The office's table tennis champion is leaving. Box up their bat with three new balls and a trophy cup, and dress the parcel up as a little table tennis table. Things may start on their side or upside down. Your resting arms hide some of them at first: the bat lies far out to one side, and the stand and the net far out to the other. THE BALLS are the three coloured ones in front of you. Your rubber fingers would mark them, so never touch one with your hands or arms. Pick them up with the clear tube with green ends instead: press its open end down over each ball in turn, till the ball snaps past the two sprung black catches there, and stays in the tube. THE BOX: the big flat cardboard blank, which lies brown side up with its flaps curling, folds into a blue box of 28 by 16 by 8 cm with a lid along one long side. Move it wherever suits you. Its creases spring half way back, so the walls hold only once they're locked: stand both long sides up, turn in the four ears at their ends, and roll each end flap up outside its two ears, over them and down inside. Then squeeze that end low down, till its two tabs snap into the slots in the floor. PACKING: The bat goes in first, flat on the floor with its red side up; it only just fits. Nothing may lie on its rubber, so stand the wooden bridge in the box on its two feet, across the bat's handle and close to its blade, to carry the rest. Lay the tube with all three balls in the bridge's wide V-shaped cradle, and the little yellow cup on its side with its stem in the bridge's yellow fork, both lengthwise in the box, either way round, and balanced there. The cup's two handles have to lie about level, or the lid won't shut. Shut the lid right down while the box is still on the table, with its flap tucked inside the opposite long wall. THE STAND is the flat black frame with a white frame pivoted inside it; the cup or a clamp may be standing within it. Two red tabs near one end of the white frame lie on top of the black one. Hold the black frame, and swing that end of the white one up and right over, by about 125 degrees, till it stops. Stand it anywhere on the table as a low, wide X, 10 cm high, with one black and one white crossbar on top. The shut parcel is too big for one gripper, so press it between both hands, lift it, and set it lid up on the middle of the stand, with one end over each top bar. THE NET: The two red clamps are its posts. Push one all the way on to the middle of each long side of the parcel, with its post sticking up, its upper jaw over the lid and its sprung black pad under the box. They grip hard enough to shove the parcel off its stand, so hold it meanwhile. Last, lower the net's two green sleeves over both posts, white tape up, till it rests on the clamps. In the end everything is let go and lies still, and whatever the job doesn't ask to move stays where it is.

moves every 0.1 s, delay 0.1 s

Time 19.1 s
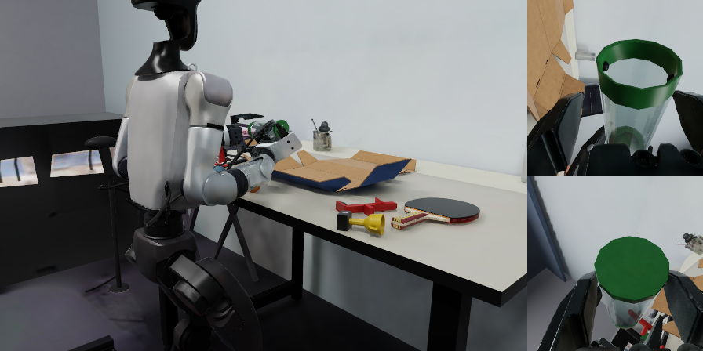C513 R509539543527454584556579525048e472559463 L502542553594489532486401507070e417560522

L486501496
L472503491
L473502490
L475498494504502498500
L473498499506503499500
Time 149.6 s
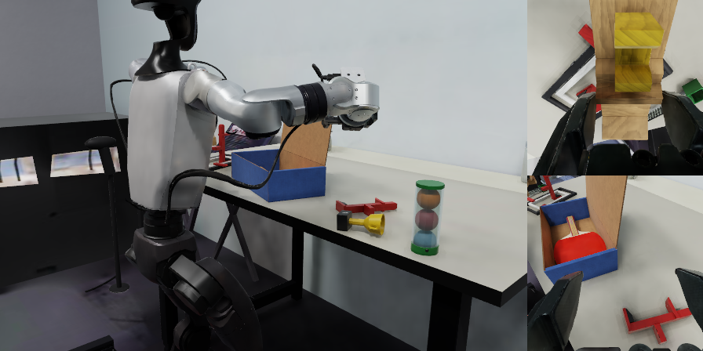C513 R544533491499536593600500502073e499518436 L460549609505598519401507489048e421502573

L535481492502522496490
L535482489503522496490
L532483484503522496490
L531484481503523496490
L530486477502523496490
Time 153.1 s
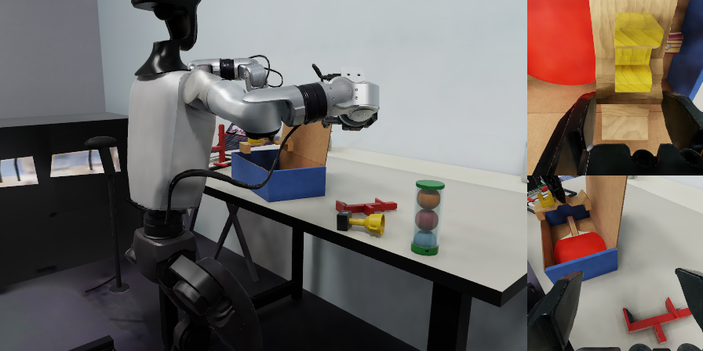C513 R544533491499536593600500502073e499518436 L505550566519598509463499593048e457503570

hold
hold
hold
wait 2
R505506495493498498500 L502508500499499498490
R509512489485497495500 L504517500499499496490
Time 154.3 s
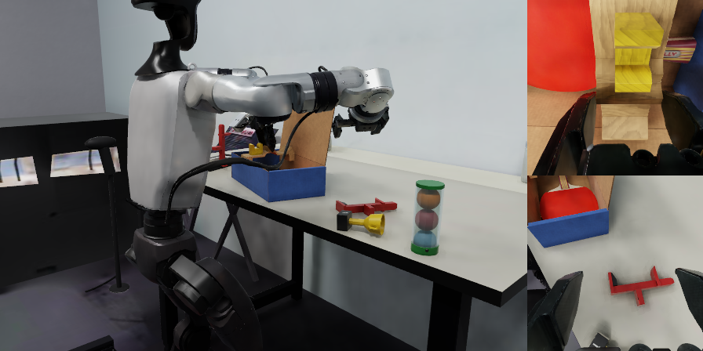C513 R550541483498567574599489512073e505511440 L505561567523597509461501592048e455510571

R511518481477496493500e506482508 L502526498
R510515481478496492500 L501524498
R510516481478496493500 L501521498
R509516479477496493500 L501517498
R510515479477496493500 L501514498
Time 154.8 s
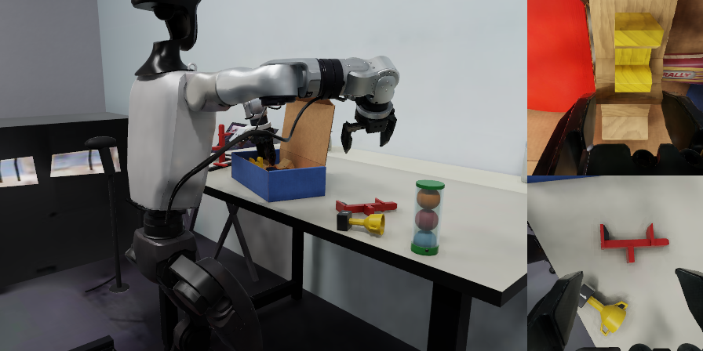C513 R554545477503584554596483523073e507506443 L506569567523597509462501592048e455515571

R508516476475497493500 L500509498
R508512478475496493500 L499506498
R508510479476496492500 L499504497499501501514
R508509479477496492500 L499504497499501501512
R507509479476496493500 L499504497499501501510
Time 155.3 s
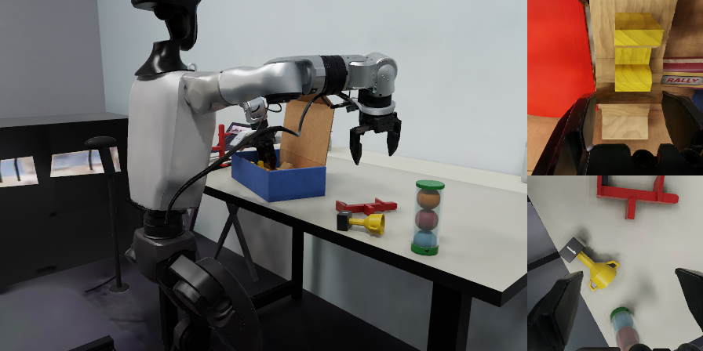C513 R557550468509597523592483535073e508505444 L506571567523597508462501592058e455516571

R509505480477496492500 L499503498
R509504479477496492500 L498503498
R508505478476496492500 L498503499
R509501479477496492500 L499502499
R509500478477495492500e501495502
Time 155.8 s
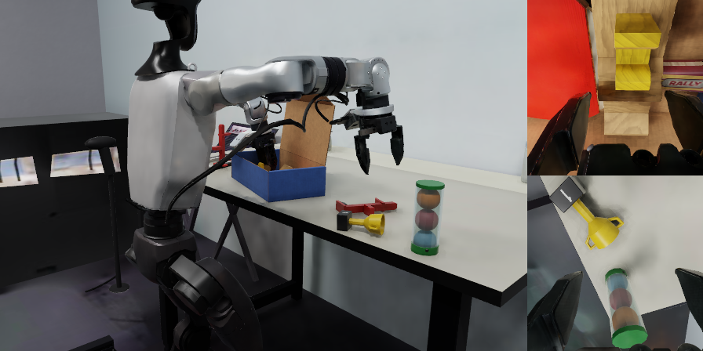C513 R561550460520598492587487548073e509505445 L506571566523597508462501593058e456516571

R509499477477495492500e501496502
R509500474476495493500
R511499473477495493500
R512497475479495493500
R510496482485496494500
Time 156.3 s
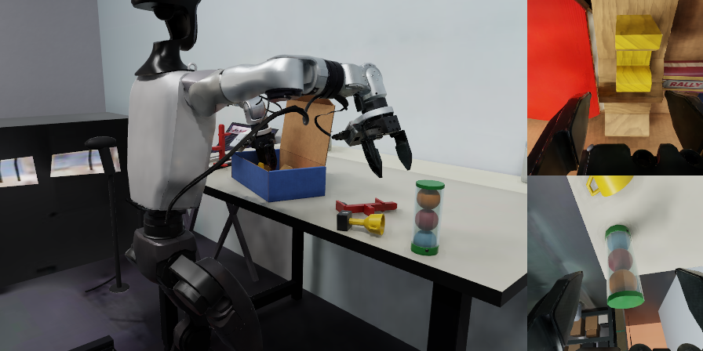C513 R565549450531587462581497558073e509504446 L506571566523597508462501593058e456516571

R509496486488497495500
R508496488491497496500
R508497488492497497500
R508497489493498497500
R507496488493499497500
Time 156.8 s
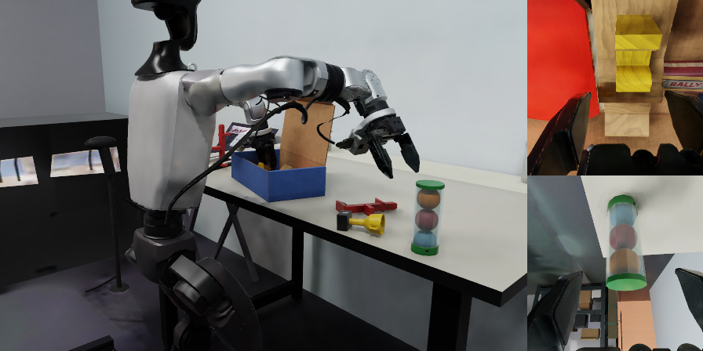C513 R567548445536581453578501562073e509505446 L506571566523597508462501593058e456516571

R507496490494499497500
R507496490494499497500
R506496491495499497500
R504497494497499498500
R503498497
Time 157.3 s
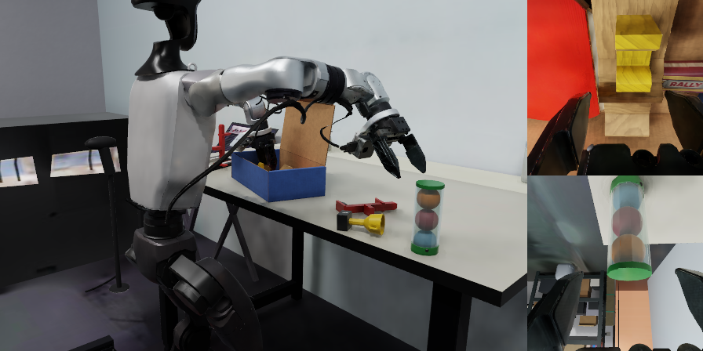C513 R569548443538578450577502564073e509505446 L506571566523597508462501593058e456516571

R503497497
R502497497
R502498497
R502498498
R502498499
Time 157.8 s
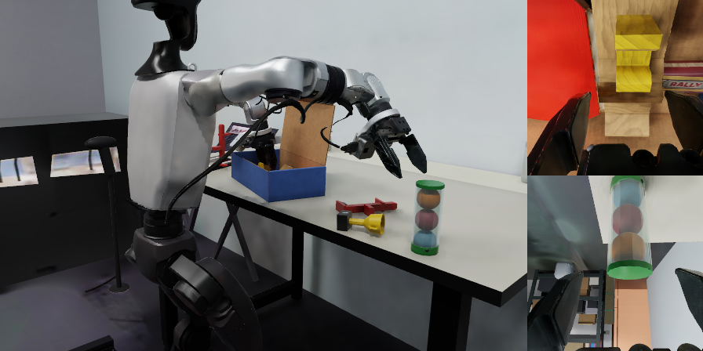C513 R569547443539577449577503564073e509505446 L506571566523597508462501593058e456516571

hold
hold
hold
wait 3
R503508496 L499485500
R507515492 L498470499
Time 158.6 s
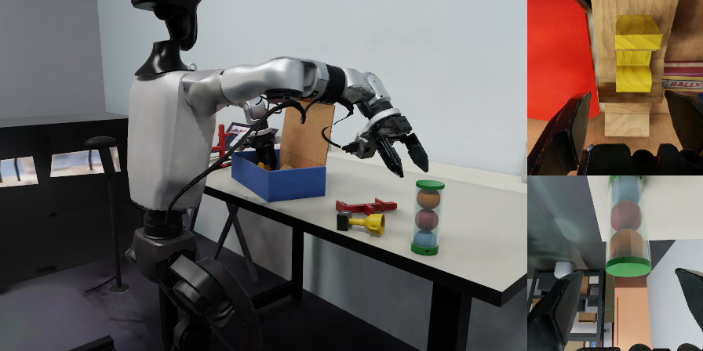C513 R570548442539577450577502564073e510506446 L506569566523597508462502593058e455514571

R506513492 L498473500
R506511491499501500495 L498475498
R506510491499501500495 L498476499
R506512491 L499473500
R504507493 L498483500
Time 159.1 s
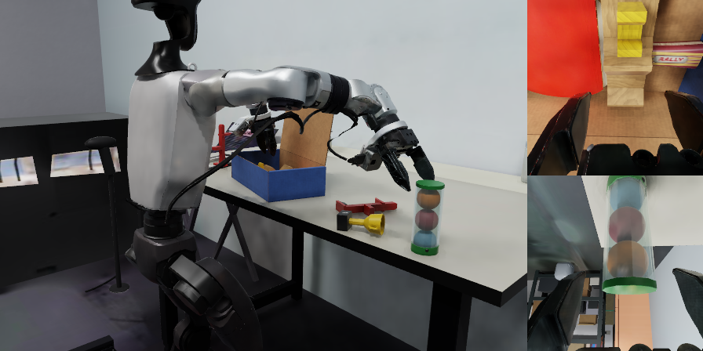C513 R573554439539577449578503563069e511509447 L505558566523597507463502593058e455509571

R503505495500500500486 L498486500
R503505496500499499486 L498486501
R503505496500499500492 L499485501
R502505497 L499488502
R501505497 L500489502
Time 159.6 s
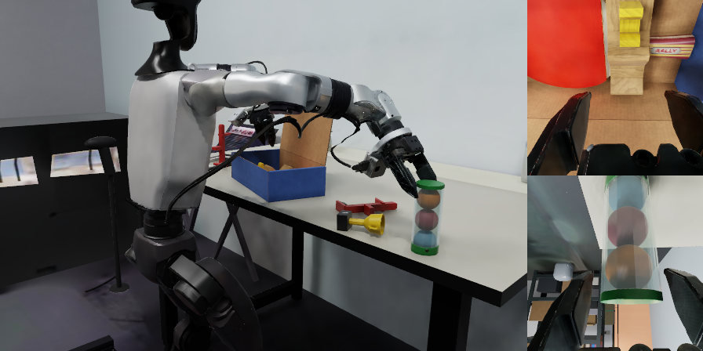C513 R574556437539577449577502563056e512511447 L505553565523597507463502593058e455506571

R502504497 L500489502
R502503497 L500489502
R502503497 L499490501
R501502498500500500460 L499493502
R500501499500500500460 L499496502
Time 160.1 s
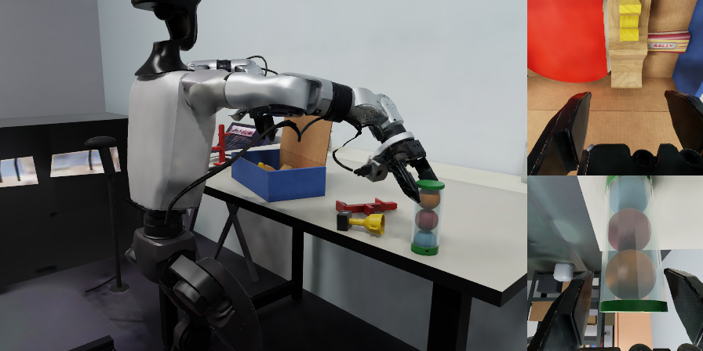C513 R575557436539577449577502563048e512512447 L504550565523597507463502593058e455504571

R500500500500500500460 L500497502
R500500500500500500460 L500497502
R500500500500500500460 L500498502
L501498502
L501498502
L501498501
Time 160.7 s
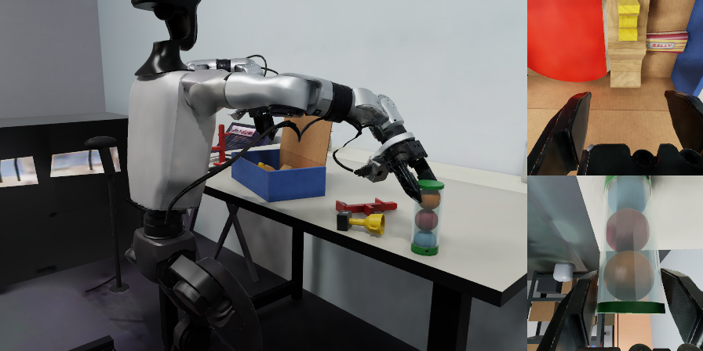C513 R575557436539577449577502563048e512512448 L504549566523597507463502593058e454504571

hold
hold
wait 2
R500485500 L498500503495495499500
R500470500 L495500507490490498500
R500468500 L495500507490490498500
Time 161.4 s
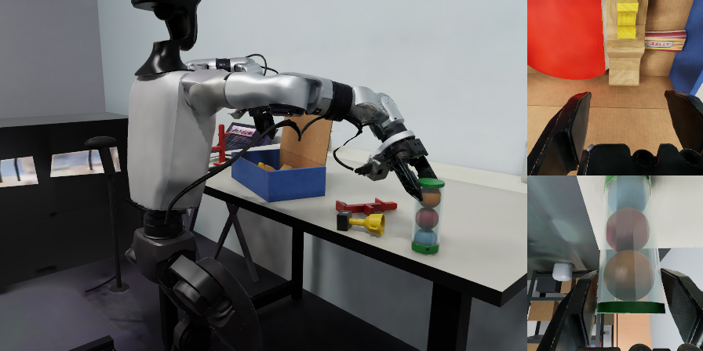C513 R575551436540576449577502564048e512510448 L503549568523597504457507590058e453504572

R498472512504500500490 L495501507488490498493
R496475523506500502490 L496501506486489497493
R497478524506500501490 L495501507488490497500
R496485529508499502490 L496500505489491498500
R493491534509498504490 L496499504489491498500
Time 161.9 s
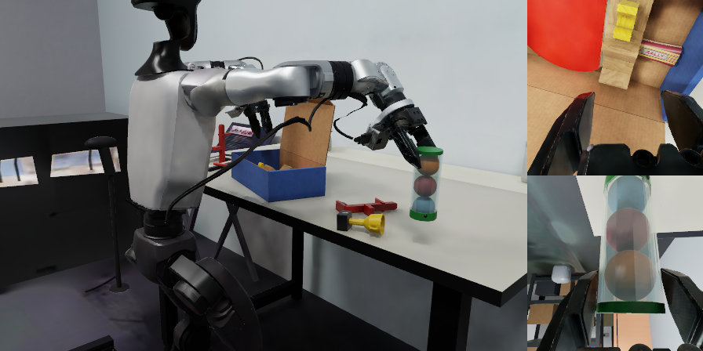C513 R574542445538580454577499564048e513507449 L502549571527596493444522580052e449505573

R492490544512497504490 L496500506488490498500
R494492531509499502490 L496501504492493498500
R490493530509499502490 L496502504492493499493
R486493534511499503490 L495501505490492499493
R484491544514497503490e500487503 L496501505488490498495
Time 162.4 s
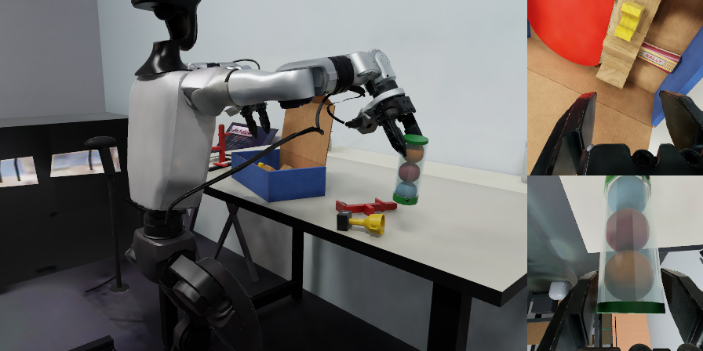C513 R571538460537587467576492565048e514506451 L500548574531594484435533569046e446506574

R487495531510498503490 L496501504491493498500
R482501526509499505490 L496501504491493498500
R479501529510499506490 L496501505490492498500
R476496538513498505490 L495501507489490498500
R481499527510498504490 L496501505492493499500
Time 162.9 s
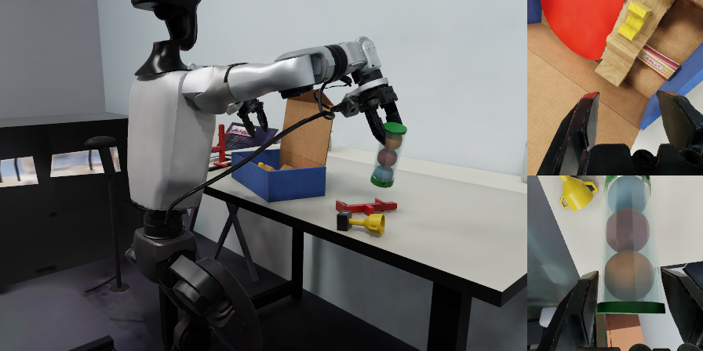C513 R565536472534592481575485565048e513502451 L499548576536590476429543557045e444508575

R479503525510499505490 L496501504491493499493
R477500529512498504490 L495501505490492499493
R473497537514497505490 L494502507488490499495
R480496529511498503490 L495501505492492499500
R479497529512498503490 L496501505491492498500
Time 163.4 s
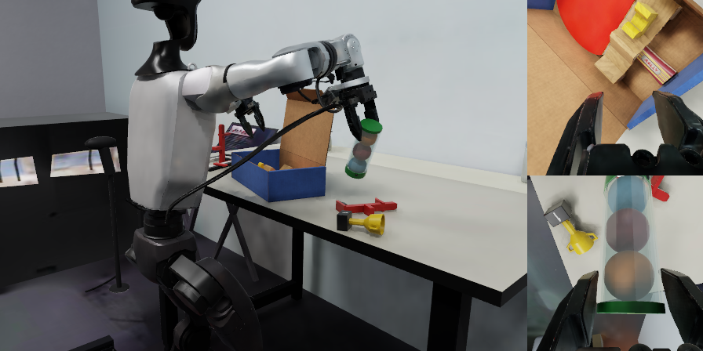C513 R555537484528596496575481563048e513500451 L497548579541586469424551541038e442509576

R475498532514498503490 L495501506491492498500
R471498537516497504490 L495501506488490498500
R479498527512498503490 L495500505492493499500
R479500527511498503490e500495502 L495500505491492499493
R476502531513498504490e501495503 L494501506490491499493
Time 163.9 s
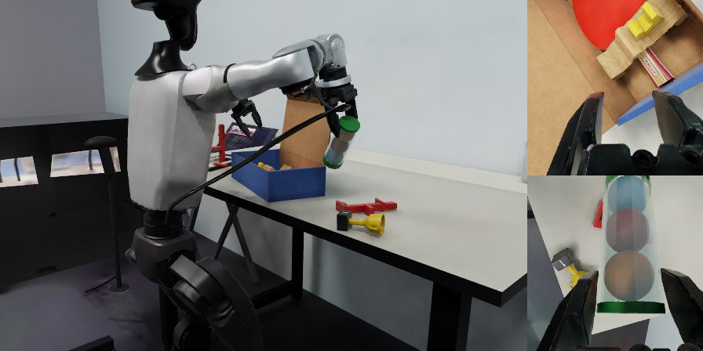C513 R546536497525596515574471561048e513500452 L495548581547580463422557525033e440511576

R470506534514498506490 L493501507488489498495
R477508521509499506490 L495500505492492498500
R478504525510498504490 L494500505492492498500
R478503530513497504490 L493500505491492499500
R473505537515497505490 L492500505488490498500
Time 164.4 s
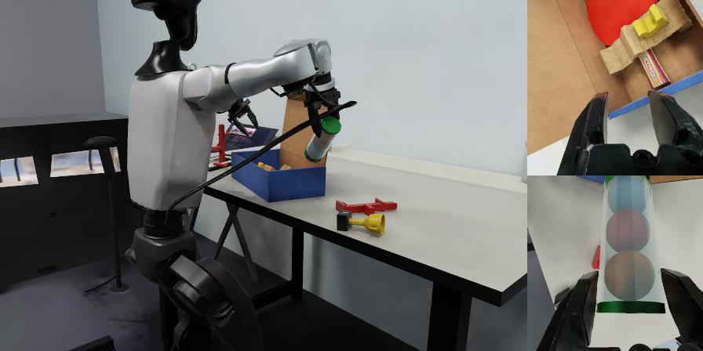C513 R536540508518593531575466557048e514500454 L493547583554574460421561507030e437513576

R481502525511498503490 L495500504492493499500
R481502526511498503490 L493500505492492499500
R482504530513498503490 L493500504490491499500
R476506538515497505490 L490500504488489498500
R484502525510498502490 L494500502491493498500
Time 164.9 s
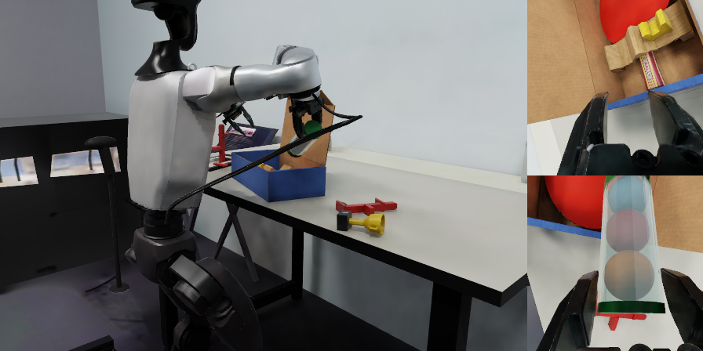C513 R527543521511587547576462553048e518505459 L490547585561567458423563489030e432514577

R486502526511499502490 L494499503492493498500
R486504530513499502490 L493499503490492498500
R480507539515497504490 L490499505489489498500
R488502527511498502490 L494499503492492498500
R490502528511498502490 L494499503492492498500
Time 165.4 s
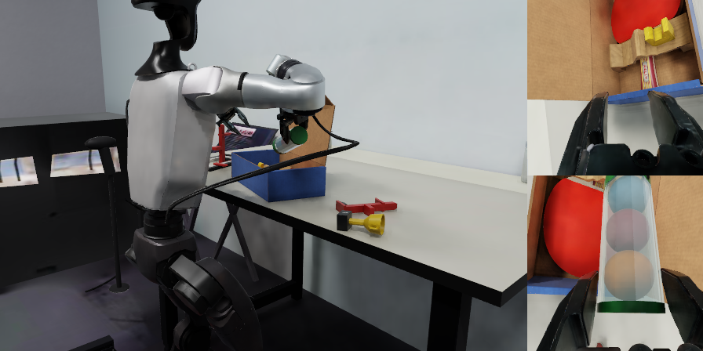C513 R521547533506580559577458549048e521513466 L487546587567561458426563474030e428514576

R491504532513499502490 L493500504490492499500
R486507541516498503490 L490499506488489498500
R494502530512499501490 L493499504491492499500
R496503530512499501490 L492499504492492498500
R498505535513499501490 L492500504491491498500
